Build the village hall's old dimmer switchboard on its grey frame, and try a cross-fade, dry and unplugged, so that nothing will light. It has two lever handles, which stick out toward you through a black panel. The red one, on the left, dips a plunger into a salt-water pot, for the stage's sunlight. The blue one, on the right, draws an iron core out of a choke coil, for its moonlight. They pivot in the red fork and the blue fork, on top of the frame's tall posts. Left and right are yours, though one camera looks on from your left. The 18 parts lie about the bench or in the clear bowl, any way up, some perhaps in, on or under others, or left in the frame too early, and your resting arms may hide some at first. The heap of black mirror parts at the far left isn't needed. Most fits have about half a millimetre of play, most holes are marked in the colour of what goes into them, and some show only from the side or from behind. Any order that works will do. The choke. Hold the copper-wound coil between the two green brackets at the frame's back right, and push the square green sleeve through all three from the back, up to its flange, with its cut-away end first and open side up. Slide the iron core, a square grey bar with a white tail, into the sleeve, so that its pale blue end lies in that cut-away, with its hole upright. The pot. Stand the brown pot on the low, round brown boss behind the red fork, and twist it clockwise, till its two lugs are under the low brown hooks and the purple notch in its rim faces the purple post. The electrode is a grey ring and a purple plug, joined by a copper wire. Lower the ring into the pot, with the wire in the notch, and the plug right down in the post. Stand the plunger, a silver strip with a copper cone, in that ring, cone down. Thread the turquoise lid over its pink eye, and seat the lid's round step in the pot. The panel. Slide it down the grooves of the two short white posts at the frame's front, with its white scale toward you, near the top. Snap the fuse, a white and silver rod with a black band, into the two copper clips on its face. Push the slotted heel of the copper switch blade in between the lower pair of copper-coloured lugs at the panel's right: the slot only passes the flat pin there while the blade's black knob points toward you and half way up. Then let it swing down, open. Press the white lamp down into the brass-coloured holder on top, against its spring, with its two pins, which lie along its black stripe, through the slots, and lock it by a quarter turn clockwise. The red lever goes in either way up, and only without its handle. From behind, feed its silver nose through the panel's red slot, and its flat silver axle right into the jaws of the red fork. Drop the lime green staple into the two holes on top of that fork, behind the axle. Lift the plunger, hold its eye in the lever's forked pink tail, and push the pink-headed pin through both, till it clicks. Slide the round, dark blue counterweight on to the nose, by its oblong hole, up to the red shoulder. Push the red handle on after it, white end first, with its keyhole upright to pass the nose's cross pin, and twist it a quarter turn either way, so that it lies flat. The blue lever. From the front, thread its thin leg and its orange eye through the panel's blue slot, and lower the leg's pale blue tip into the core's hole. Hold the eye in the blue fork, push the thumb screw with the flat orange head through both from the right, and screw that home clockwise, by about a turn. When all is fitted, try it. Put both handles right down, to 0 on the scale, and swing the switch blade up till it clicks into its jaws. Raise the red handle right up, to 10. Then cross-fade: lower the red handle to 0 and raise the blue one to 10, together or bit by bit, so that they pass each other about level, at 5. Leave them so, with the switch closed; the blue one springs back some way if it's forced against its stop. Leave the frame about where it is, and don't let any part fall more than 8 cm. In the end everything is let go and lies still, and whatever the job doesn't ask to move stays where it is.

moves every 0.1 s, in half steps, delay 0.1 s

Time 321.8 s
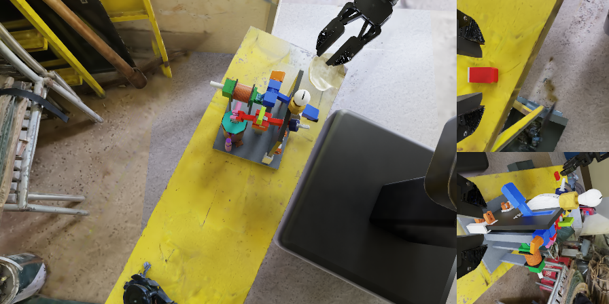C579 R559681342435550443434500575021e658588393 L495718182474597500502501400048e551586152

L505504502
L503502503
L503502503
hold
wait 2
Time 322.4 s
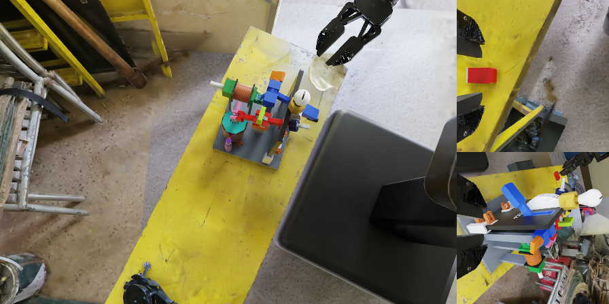C579 R559681342435550443434500575021e658588393 L496718182474597500502500400048e550587152

hold
L492514501501500497500
L485526499
L482526498
L489522498
L491520499
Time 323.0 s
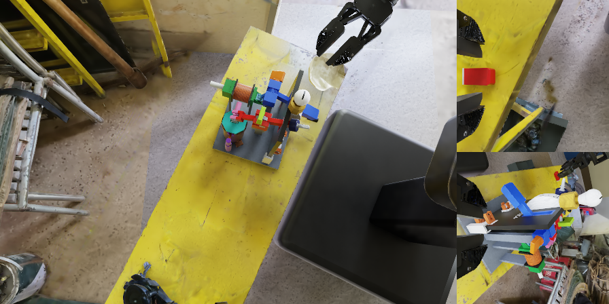C579 R559681342435550443434500575021e658588393 L493722183475597501501501400048e547589154

L495518498
L497514497
L497512497
L497510497
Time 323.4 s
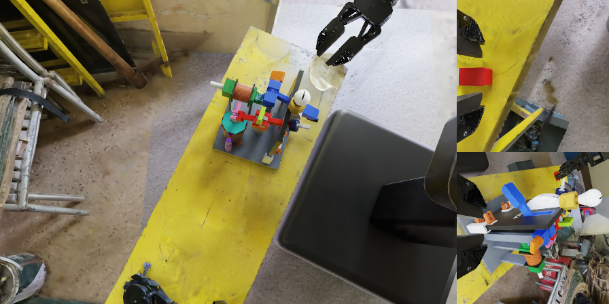C579 R559681342435550443434500575021e658588393 L492726183475597501501501400048e545591155

L497510499
L497510499
L497508499
L497504497499500498460
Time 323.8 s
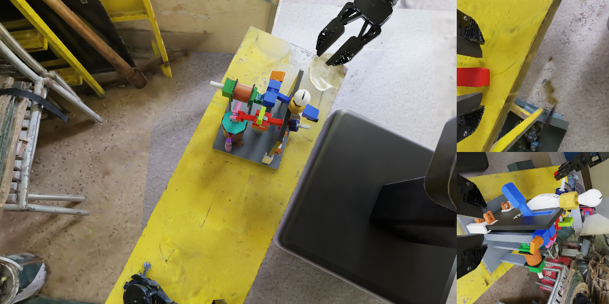C579 R559681342435550443434500575021e658588393 L492727183475597501501501400048e544592155

L499500496499500498460
L497498499500500500460
L496498500501500502476
L496498500501500502476
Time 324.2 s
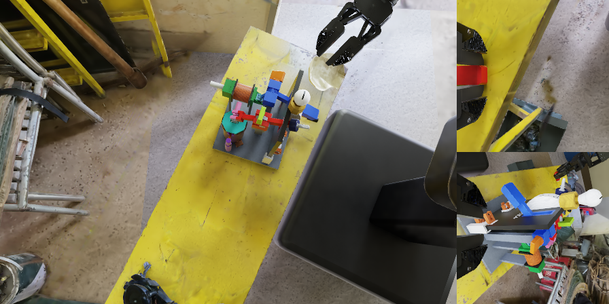C579 R559681342435550443434500575021e658588393 L492728183476597500501501400025e543593156

L499498498500500500476
hold
hold
hold
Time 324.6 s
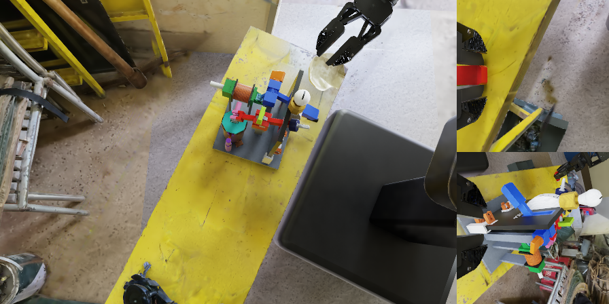C579 R559681342435550443434500575021e658588393 L492728182476597500501501400025e544592155

hold
L501468504
L503434507502500499490
L516422537514498497490
L531426561525498493490
L539444569526500490490
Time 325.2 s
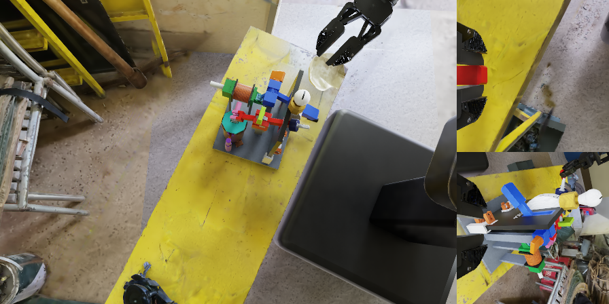C579 R559681342435550443434500575021e658588393 L495716187478597506502507400025e550587153

L533460560522498492490
L533468560522498492490
L523480538515500494490
L523480538516500496490
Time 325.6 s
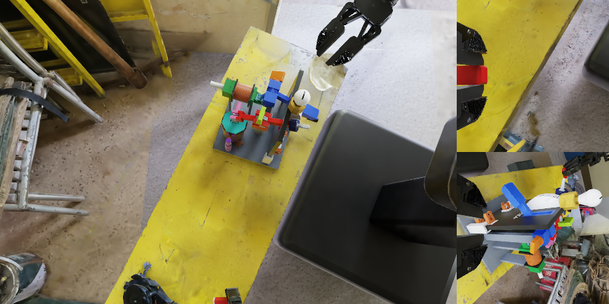C579 R559681342435550443434500575021e658588393 L502708199484596522504522403025e555583151

L532474550519500493490
L539470560522500490490
L524480540515500494490
L523480538515498494490
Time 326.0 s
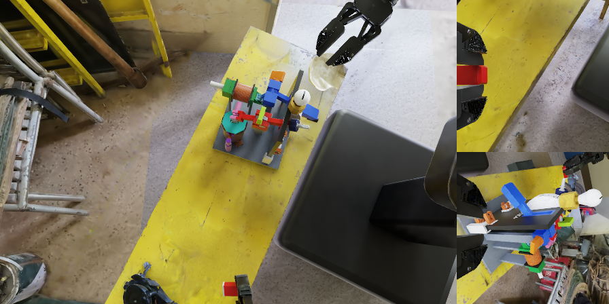C579 R559681342435550443434500575021e658588393 L508703209489593535505536407025e558582150

L532474550521498492490
L539470560524500491490
L527480537515500494490
L527482537514500493490
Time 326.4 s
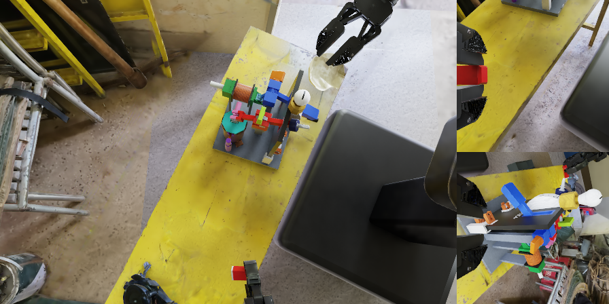C579 R559681342435550443434500575021e658588393 L514698219493588547507547412025e560581150

L533476549518498491490
L539470560522498492490
L527480539515500494490
L525482538515500494490
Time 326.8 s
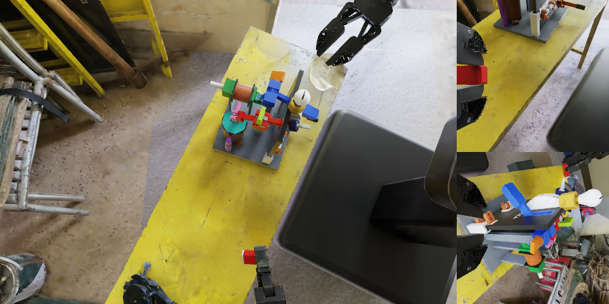C579 R559681342435550443434500575021e658588393 L519693228496582557510557418025e561581150

L532474550520500490490
L541470559522500490490
L527480539515500494490
L526480541515498494490
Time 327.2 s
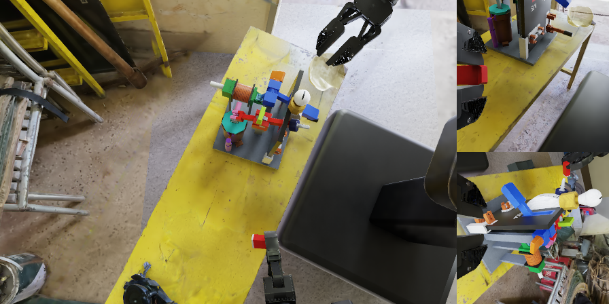C579 R559681342435550443434500575021e658588393 L525688237500574567513566426025e562581150

L530476551519498493490
L539470560524500489490
L527482539516500492490
L528480541514500493490
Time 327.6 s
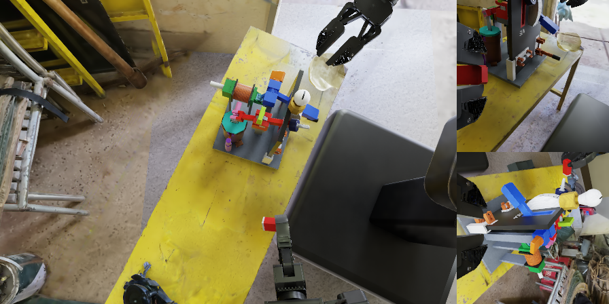C579 R559681342435550443434500575021e658588393 L530683246503565576517574435025e561582150

L532474552519500493490
L538468563524500491490
L528482541514500493490
L528482541514500493490
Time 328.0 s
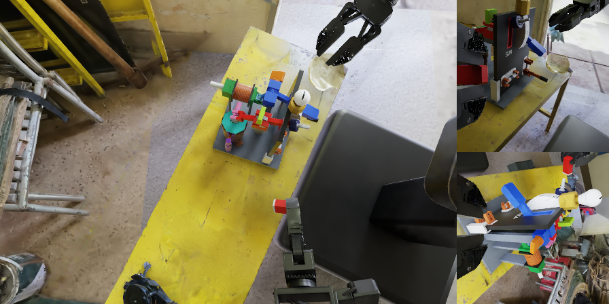C579 R559681342435550443434500575021e658588393 L537678257506554584522581446026e559584150

L532474550521498492490
L541470559524500491490
L530482540514500493490
L528482541514500493490
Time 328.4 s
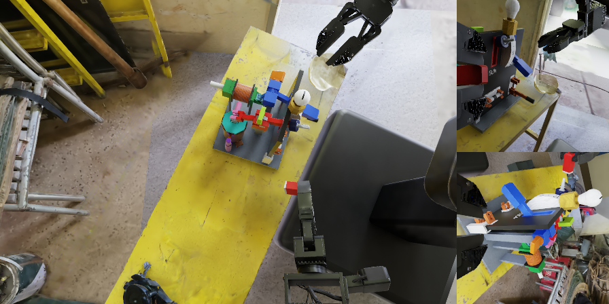C579 R559681342435550443434500575021e658588393 L542673265507543590526586457026e556586151

L532474552519500493490
L542470561522502490490
L530482540514502493490
L528482541514500493490
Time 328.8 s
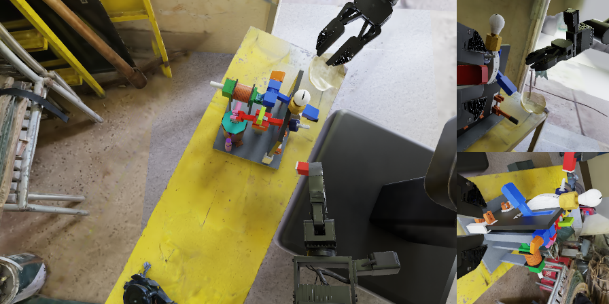C579 R559681342435550443434500575021e658588393 L548668275509531595530590468026e550591153

L527480550518498491490
L534478551518500491490
L527484539514500493490
L519490523509502495490
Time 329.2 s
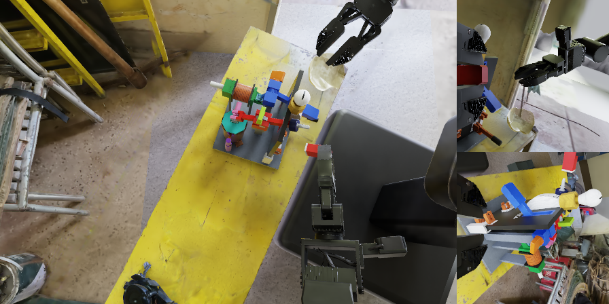C579 R559681342435550443434500575021e658588393 L552664284509519598534592479026e543596156

L512496521505502496490
L507496523506500498490
L508496522507500497490
L509498518505500496490
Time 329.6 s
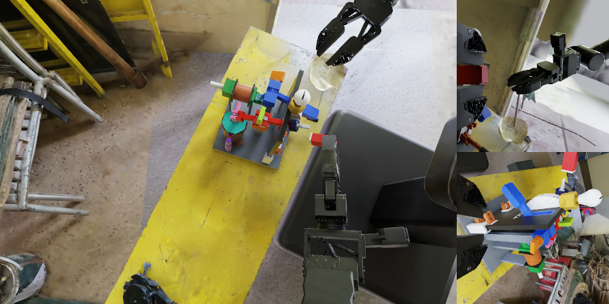C579 R559681342435550443434500575021e658588393 L554662288510514599536592484026e538599159

L506500515503500497490
L505500513
L506500511503500497490
L505500509
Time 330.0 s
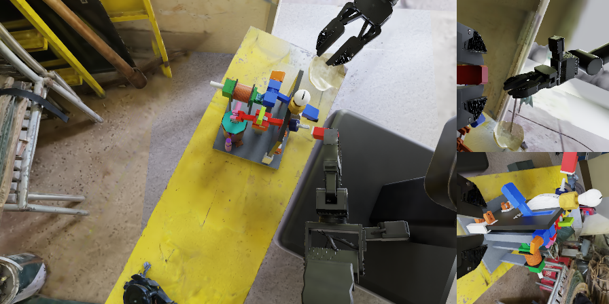C579 R559681342435550443434500575021e658588393 L555661291510511599537592486026e535601161

L504500509504500499490
L504500509
L504502505
L503502501
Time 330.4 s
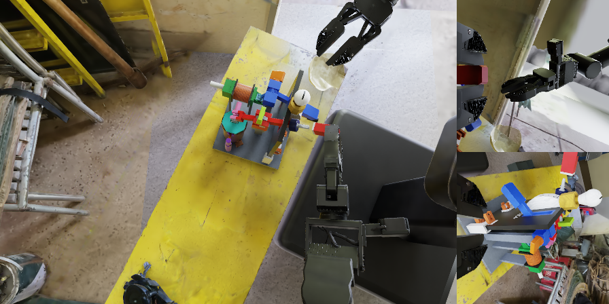C579 R559681342435550443434500575021e658588393 L555661293510509599538592488026e534603163

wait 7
L503504501497498499490
L503508503496498500490
L505504502
hold
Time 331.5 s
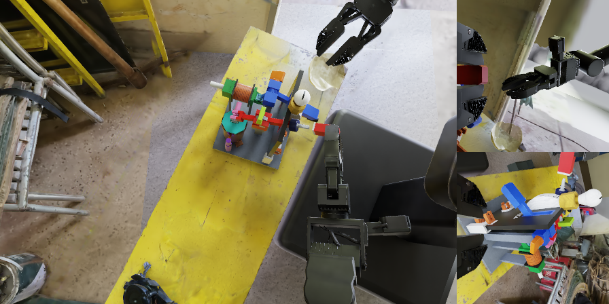C579 R559681342435550443434500575021e658588393 L556662293509511599538591487026e533603163

L496500501
L491502504
L487504505
L485504506
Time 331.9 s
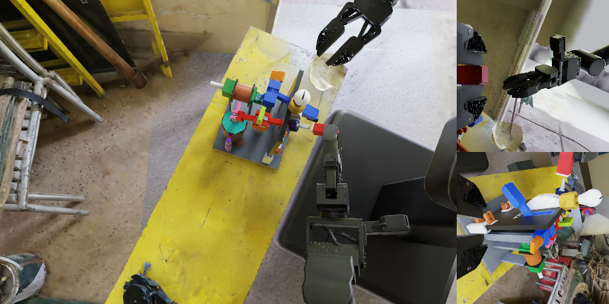C579 R559681342435550443434500575021e658588393 L555663294509511599539591486026e533603163

L485504506
L487502505
L487502505
L484504504
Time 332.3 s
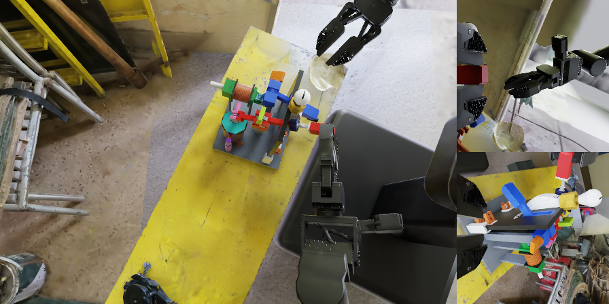C579 R559681342435550443434500575021e658588393 L553664294510511599539591486026e532604164

L480506503
L476506505
L476506505
L477506502500496504490
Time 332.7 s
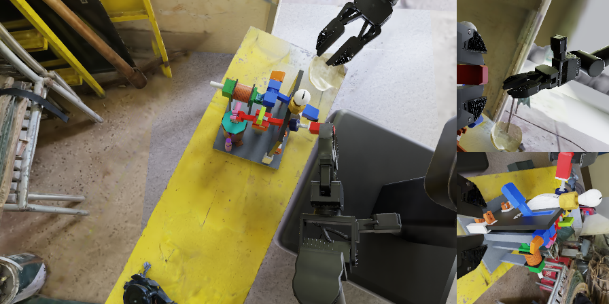C579 R559681342435550443434500575021e658588393 L554664295511510599540591486026e531605165

L477506500500496504490
L477506500500496504490
L477506500498496505490
L477506500498494505490
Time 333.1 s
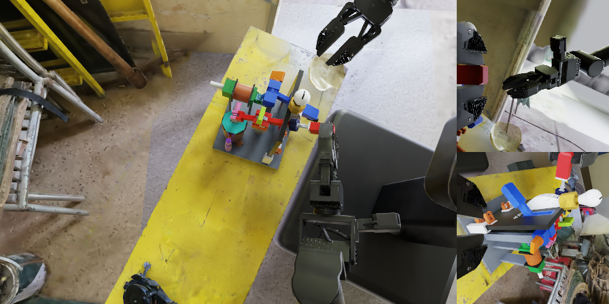C579 R559681342435550443434500575021e658588393 L554664295512510599540591487026e531605165

L477506500500494504490
L477506500500494504490
L477506500498496505490
L478508500498496505490
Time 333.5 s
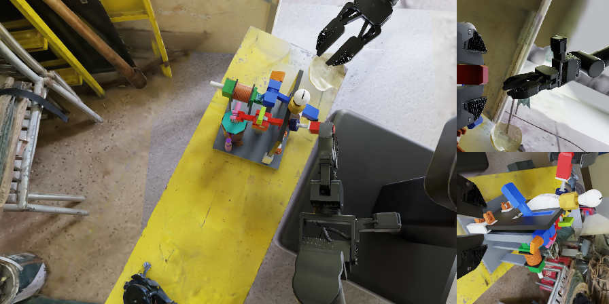C579 R559681342435550443434500575021e658588393 L554664295511510599539591487026e531605165

L477506500500496504490
L477506500500496504490
L478508500500496504490
L478506500497496503490
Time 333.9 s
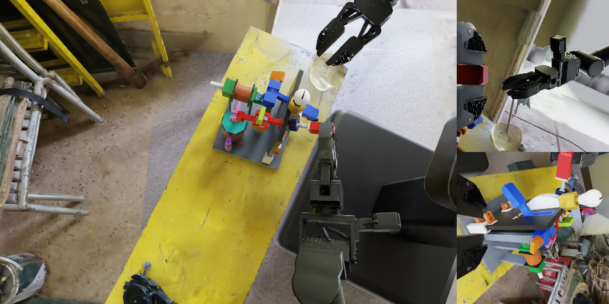C579 R559681342435550443434500575021e658588393 L554664295511509599539591487026e531605166

L478506500497496503490
L477506500499494503490
L476506498500494504490
L478508498500496504490
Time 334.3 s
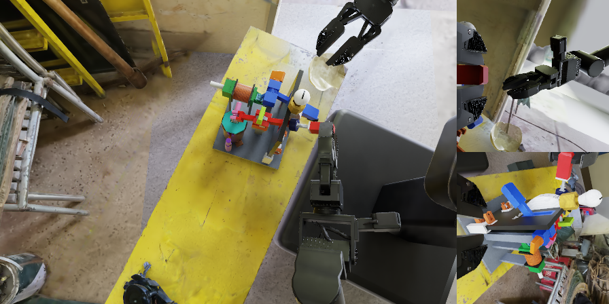C579 R559681342435550443434500575021e658588393 L553664295511510599540591487026e531605165

L478508500498496505490
L478508500497496503490
L478506500497496503490
L477506500500494504490
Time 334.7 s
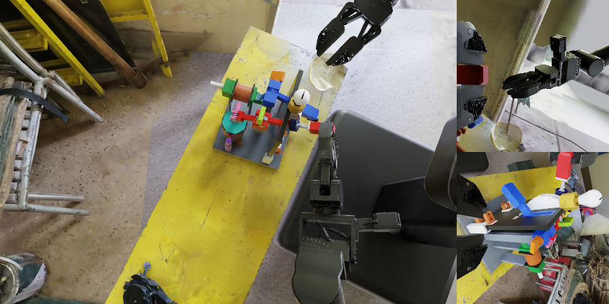C579 R559681342435550443434500575021e658588393 L554664295512510599539591486026e531605165

L476506498500494504490
L478506500500496504490
L478508500497496503490
L478508500497496503490
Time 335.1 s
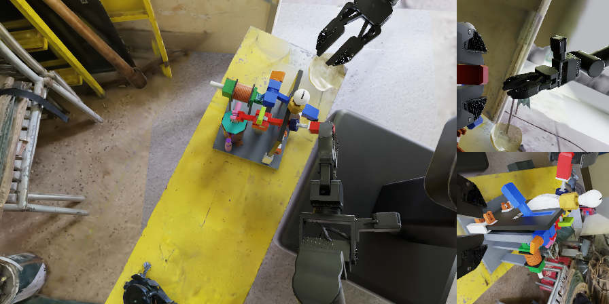C579 R559681342435550443434500575021e658588393 L553664295511510599539591487026e531605166

L478506498500496504490
L476506498500496504490
L478506500498496505490
L478508500497494503490
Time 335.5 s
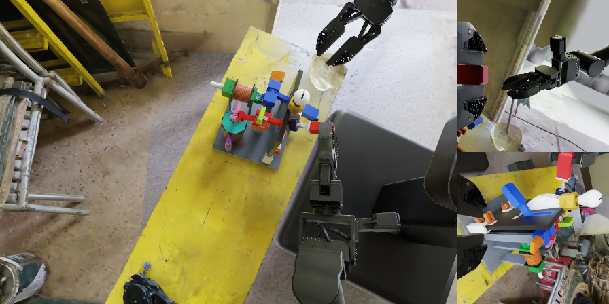C579 R559681342435550443434500575021e658588393 L554664295512510599539591487026e531605166

L477506500499494503490
L476506498499494503490
L478508498500496504490
L478508498500496504490
